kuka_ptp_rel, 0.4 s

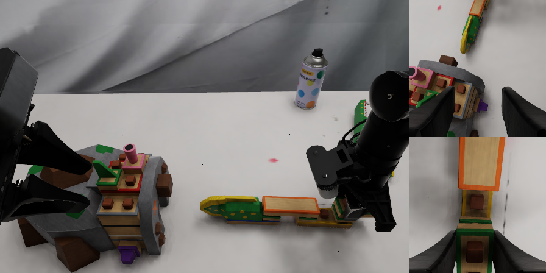R joints 10 101 -58 1 52 -79, 294 -242 50, -1 1 -100, 100 -2 -1, 31. L joints -10 67 -50 -38 63 83, 215 142 233, 23 -60 -77, -97 -23 -11, 43. Camera 27 -15 471, 73 4 -68, 0 -100 -5

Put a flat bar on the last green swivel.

R: PTP_REL {A1 -0.05, A2 1.53, A3 1.13, A4 -0.29, A5 -0.25, A6 0.47}
R: GRIP(19.5)
L: GRIP(43.6)
